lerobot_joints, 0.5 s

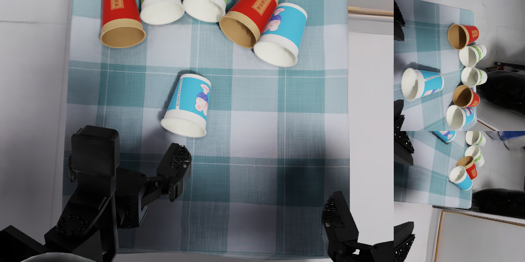R joints 58 -9 -5 -144 -5 26 4, 265 -233 173, 81 11 -58, 15 -99 2, 82. L joints 28 13 -21 -131 21 43 22, 329 68 117, 71 -21 -67, -16 -98 13, 82. Camera 159 -11 932, 22 1 -98, 4 -100 0
{"right_j1.pos": 58.4, "right_j2.pos": -9.2, "right_j3.pos": -4.6, "right_j4.pos": -144.1, "right_j5.pos": -5.3, "right_j6.pos": 25.9, "right_j7.pos": 3.9, "right_grip.pos": 100, "left_j1.pos": 28.2, "left_j2.pos": 13.0, "left_j3.pos": -21.0, "left_j4.pos": -130.5, "left_j5.pos": 21.1, "left_j6.pos": 43.2, "left_j7.pos": 21.6, "left_grip.pos": 100}

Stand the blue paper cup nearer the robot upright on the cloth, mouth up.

{"right_j1.pos": 58.4, "right_j2.pos": -9.2, "right_j3.pos": -4.6, "right_j4.pos": -144.1, "right_j5.pos": -5.3, "right_j6.pos": 25.9, "right_j7.pos": 3.9, "right_grip.pos": 100, "left_j1.pos": 20.1, "left_j2.pos": 13.6, "left_j3.pos": -24.2, "left_j4.pos": -123.7, "left_j5.pos": 28.6, "left_j6.pos": 43.5, "left_j7.pos": 25.6, "left_grip.pos": 100}
